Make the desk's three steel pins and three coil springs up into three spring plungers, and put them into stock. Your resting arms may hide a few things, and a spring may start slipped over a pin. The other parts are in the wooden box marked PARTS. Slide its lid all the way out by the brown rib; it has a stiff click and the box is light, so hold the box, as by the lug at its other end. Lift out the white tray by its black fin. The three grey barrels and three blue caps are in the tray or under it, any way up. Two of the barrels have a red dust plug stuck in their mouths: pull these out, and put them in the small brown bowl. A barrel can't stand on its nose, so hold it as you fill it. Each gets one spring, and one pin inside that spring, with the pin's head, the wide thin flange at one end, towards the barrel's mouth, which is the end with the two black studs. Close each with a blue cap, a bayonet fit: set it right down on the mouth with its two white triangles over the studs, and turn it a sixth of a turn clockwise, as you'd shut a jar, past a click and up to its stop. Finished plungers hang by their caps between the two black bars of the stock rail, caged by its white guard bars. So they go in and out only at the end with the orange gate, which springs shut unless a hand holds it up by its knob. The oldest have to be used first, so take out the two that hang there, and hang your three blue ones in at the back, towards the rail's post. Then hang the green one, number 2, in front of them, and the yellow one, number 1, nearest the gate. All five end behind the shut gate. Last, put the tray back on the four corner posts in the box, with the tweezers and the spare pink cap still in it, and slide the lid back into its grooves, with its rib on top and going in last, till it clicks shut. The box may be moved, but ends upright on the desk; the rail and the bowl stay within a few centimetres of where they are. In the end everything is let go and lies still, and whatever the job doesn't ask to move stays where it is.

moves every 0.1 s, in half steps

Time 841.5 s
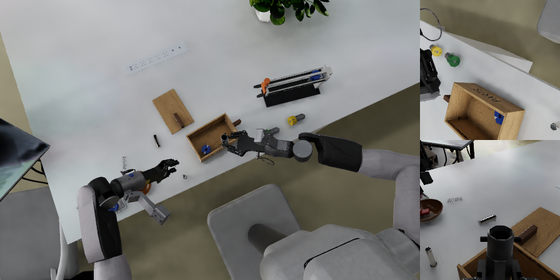C577 R512735303407529521523505597025e652708272 L470732281562569537456570444027e448679182

R486526496483528514490 L445524510509512533500
R487526501484530517490 L443528514508512532500
R488528503485528519490e476552450 L442528516508514532500
R488528501485526519490 L434528514505516533500e487410538
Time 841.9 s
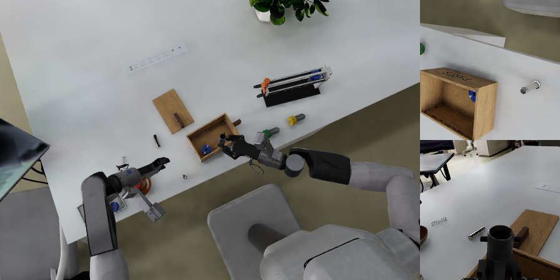C577 R509738304409520535539517591025e649716266 L462737284551578536439563451027e447675186

R494522499489518510490 L445518506504512526500e492438527
R497512497495504502490 L448518509502510525500
L442526518502514529500
L467518516503510519500
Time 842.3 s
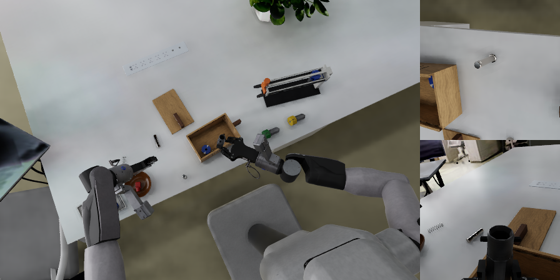C577 R508741303410518540544524587025e646719262 L448743287536587534422548460027e446668192

L464518517503510519500
L447528520503514528500
L467520516501508518500
L467522514501510518500e505484528
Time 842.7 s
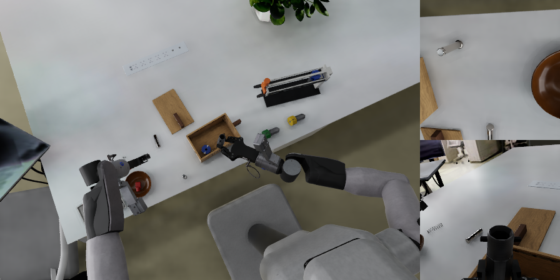C577 R508741304411518541544524586025e646719262 L441746290526591533413536466027e447668196

L449532517501516527500e507480538
L462520511498510519500
L463520514498510519500
L445528519499516528500
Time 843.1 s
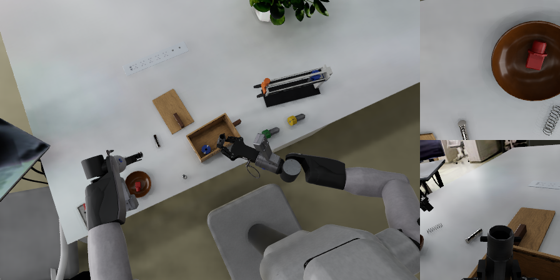C577 R508741304411518541544524586025e646719262 L430752293511595531405519476027e449666204

L464520512498510519500
L468518512496510518500
L459522514497512523500e512490536
L465522515498512519500e514492537
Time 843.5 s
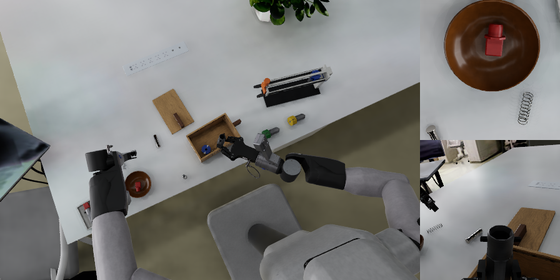C577 R508741304411518541544524586025e646719262 L422757297499596529401504484027e451665210

L476512505498506510500
L479512504498504510500
L480512506497506512500
L485514504498506510500
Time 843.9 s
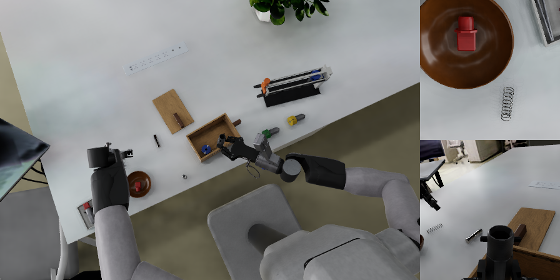C577 R508741304411518541544524586025e646719262 L417758298493596528401497487027e453665214

L486514502499506508500
L487514501498504505500
L490512502498504505500
L488512501498504505500
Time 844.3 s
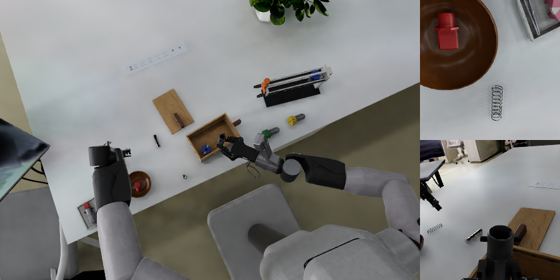C577 R508741304411518541544524586025e646719262 L414760299489596527401491491027e454666217

L488512501498504505500
L492510499498504505500
L499508497
L501506498
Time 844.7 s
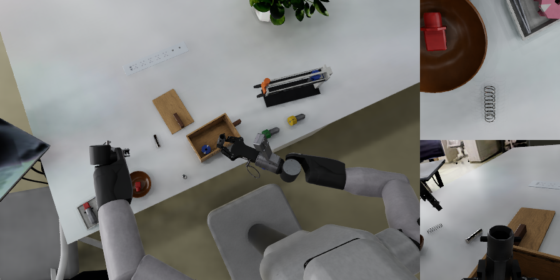C577 R508741304411518541544524586025e646719262 L413760300486595527401488493027e455667218

L503506499
L502506496
L502506496
L502504496
L502504496
L502504496
L499504497
L499504497
L500504496
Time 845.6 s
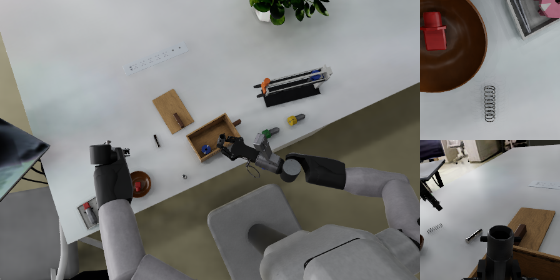C577 R508741304411518541544524586025e646719262 L413761300486595527401488493027e455667218

L502504496
L502504496
L502504496
L501504498
L499504497
L499504497
L502504496
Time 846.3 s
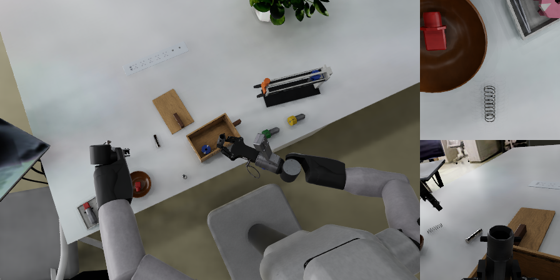C577 R508741304411518541544524586025e646719262 L413761300486595527401488493027e455667218

L502504496
L502504496
L502504496
L501504498
L499504497
L499504497
L502504496
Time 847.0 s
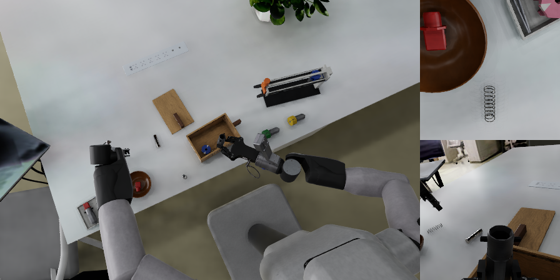C577 R508741304411518541544524586025e646719262 L413761300486595527401488493027e455667218

L502504496
L503504497
L502504496
L499504497
L499504497
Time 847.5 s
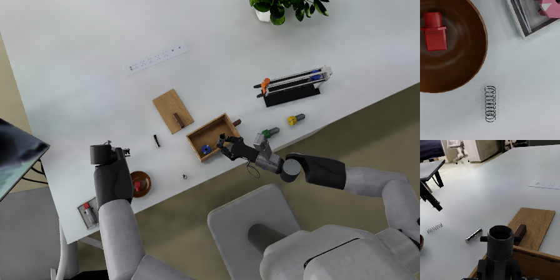C577 R508741304411518541544524586025e646719262 L413761300486595527401488493027e455667218

L502504496
L502504496
L501504498
L501504498
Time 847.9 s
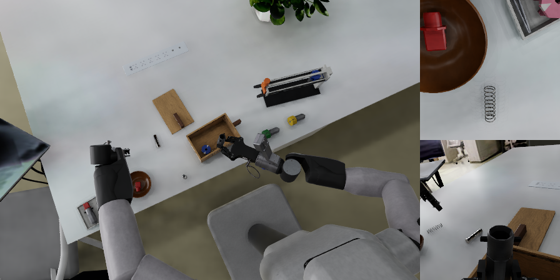C577 R508741304411518541544524586025e646719262 L413761300486595527401488493027e455667218

L502504496
L502504496
L500526489
L498546479
L496556474498502499500
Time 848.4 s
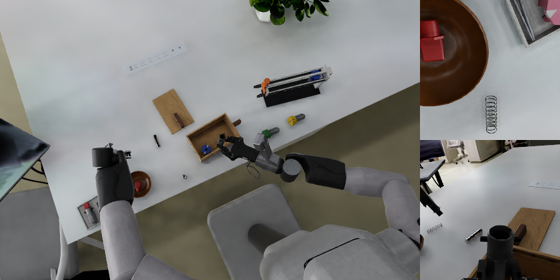C577 R508741304411518541544524586025e646719262 L412766298486595527401488494027e455669218

L496548479
L498540484
L500532489
L501526494
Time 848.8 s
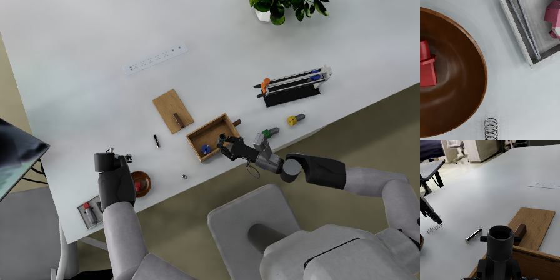C577 R508741304411518541544524586025e646719262 L411772296486595527401488494027e455673218

L500524496
L502522496
L502516495
L502514496
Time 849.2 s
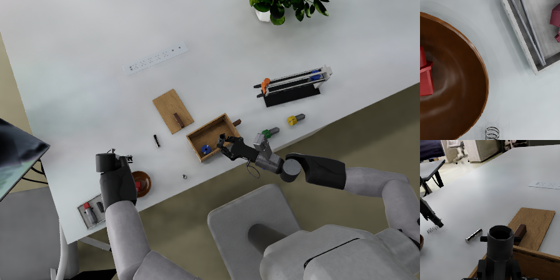C577 R508741304411518541544524586025e646719262 L411775296486595527401488494027e456675219

L502516496
L502520496
L502516496
L502510496498502499479
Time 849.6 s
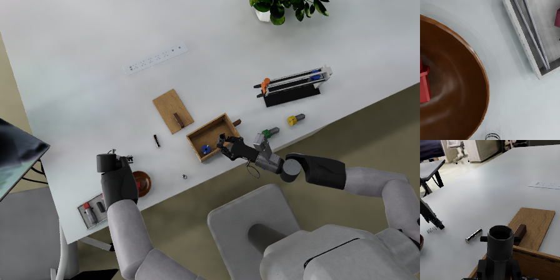C577 R508741304411518541544524586025e646719262 L411777296487595527401488494022e457676220

L502506496499502497479
L502504496500500500489
L500504496500500500493
L503504497498502499493
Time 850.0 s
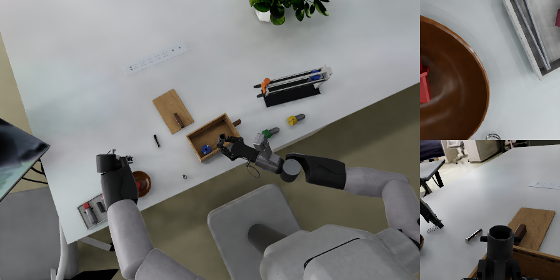C577 R508741304411518541544524586025e646719262 L411777296487595527401488494014e457676220

L502504496498500499493
L503506497
L502504496
L502504496
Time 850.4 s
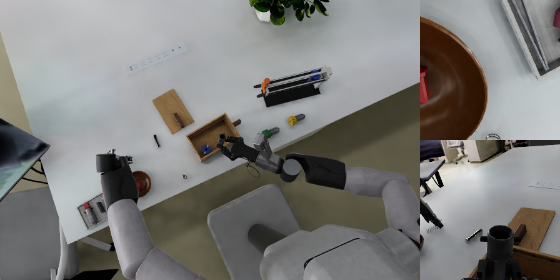C577 R508741304411518541544524586025e646719262 L411777296487596526401488494014e458676221

L503504497
L503504497
L503504497
L503504497
L503504497
L503504497
L503504497
L503504499
L501480498
L501458498
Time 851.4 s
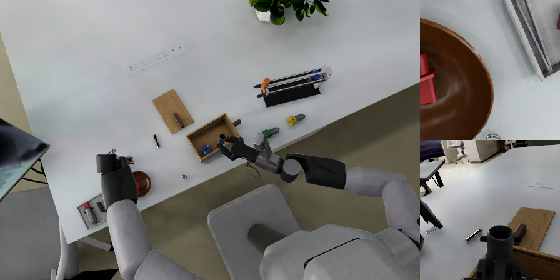C577 R508741304411518541544524586025e646719262 L412776295488596526401489494014e456675219

L515430505508504497490
L534414511516508494490
L551428514519510491490
L559446515520512489490
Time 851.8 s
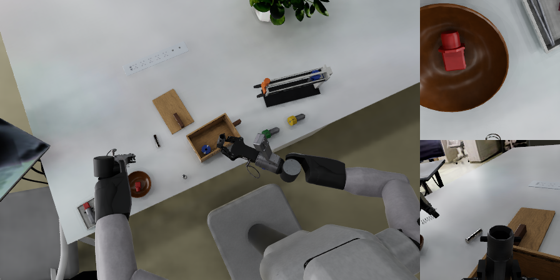C577 R508741304411518541544524586025e646719262 L420763296495593535400494499014e450666207

L560460512520512489490
L556460512522510490490
L559460511522510490490
L557462510520510489490
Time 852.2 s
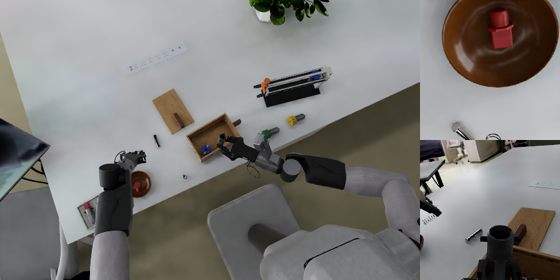C577 R508741304411518541544524586025e646719262 L432757298504588547400501506014e447664198

L558460513520510489490
L558460513521510492490
L556460512521510492490
L557462510521510492490
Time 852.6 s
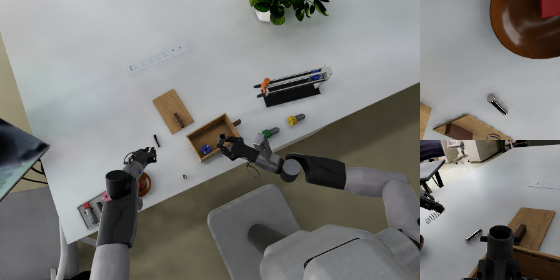C577 R508741304411518541544524586025e646719262 L446748301515578560401507515014e446664189

L559462509523510493490
L558466506521510492490
L558466506521508492490
L559464509523508493490
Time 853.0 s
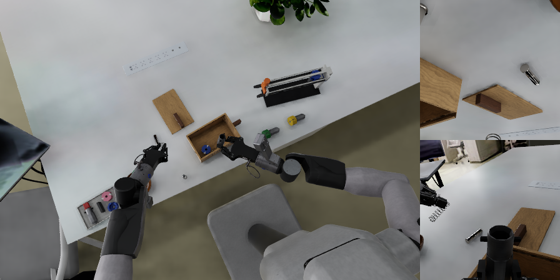C577 R508741304411518541544524586025e646719262 L457742303523568570403509523014e446664184

L558468506521508492490
L556468507521508492490
L559466509523508493490
L558468508520508494490
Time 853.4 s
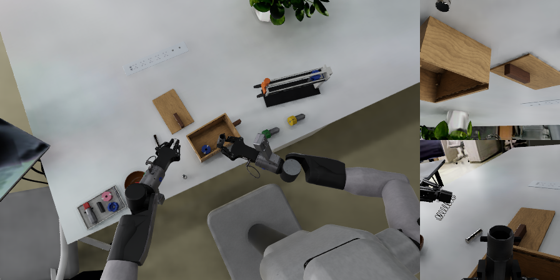C577 R508741304411518541544524586025e646719262 L471733305532553579406510531014e446665180

L558468506520506494490
L558464508523506493490
L559468505522508495490
L557470506522506495490
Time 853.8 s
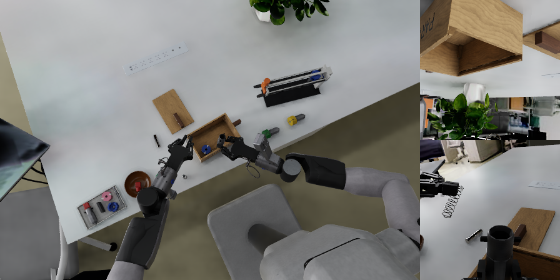C577 R508741304411518541544524586025e646719262 L484726307538537585408509537014e446667179

L560468507523506493490e502520501
L560470507522506495490e502522505
L560470507522504495490
L564468509522504495490
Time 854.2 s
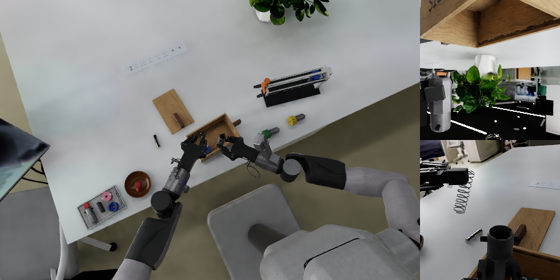C577 R508741304411518541544524586025e646719262 L494720308541523588409506541014e446670180

L563468506522506495490
L558470506522506495490
L548476506518504495490
L541482505515502496490
